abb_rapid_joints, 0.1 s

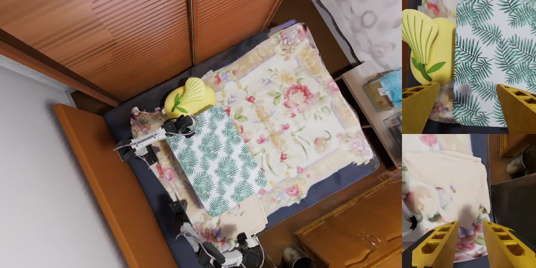R joints -50 127 87 -30 -4 -46, 322 -619 274, 27 -20 -94, -8 -98 18, 37. L joints 1 87 63 -42 1 -5, 352 263 407, 41 0 -91, 9 -100 4, 92. Camera 354 103 1542, 4 6 -100, 88 -47 0
T_ROB_R: MoveAbsJ [-49.7,127.4,86.5,-30.1,-4.2,-45.9], vmax, fine, tool0;
T_ROB_R: g_MoveTo 37.4;
T_ROB_L: MoveAbsJ [1.0,86.9,62.8,-41.9,0.8,-4.6], vmax, fine, tool0;
T_ROB_L: g_MoveTo 92.3;

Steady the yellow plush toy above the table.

T_ROB_R: MoveAbsJ [-48.6,120.4,83.7,-31.4,-7.1,-45.9], vmax, fine, tool0;
T_ROB_R: g_MoveTo 38.3;
T_ROB_L: MoveAbsJ [5.5,86.6,60.0,-40.2,1.2,0.3], vmax, fine, tool0;
T_ROB_L: g_MoveTo 92.9;
